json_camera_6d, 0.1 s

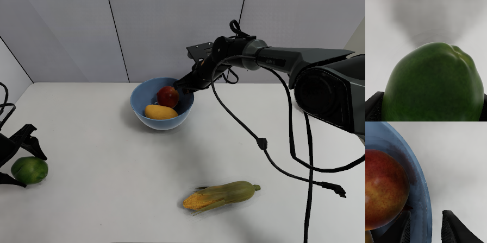R 21 -107 653, -38 25 89, 85 -28 44, 23. L -378 120 491, 24 66 71, 23 -75 62, 68. Camera 521, 0 -65 -76
{"right": {"position": [0.021, -0.107, 0.653], "rotation": [-0.361, -0.927, 0.104, 0.850, -0.281, 0.445], "gripper": 0.023}, "left": {"position": [-0.378, 0.120, 0.491], "rotation": [-0.941, -0.015, 0.338, 0.234, -0.748, 0.620], "gripper": 0.068}}

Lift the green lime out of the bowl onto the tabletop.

{"right": {"position": [0.021, -0.110, 0.652], "rotation": [-0.338, -0.936, 0.099, 0.858, -0.263, 0.442], "gripper": 0.024}, "left": {"position": [-0.377, 0.139, 0.511], "rotation": [-0.939, -0.017, 0.342, 0.241, -0.743, 0.625], "gripper": 0.045}}
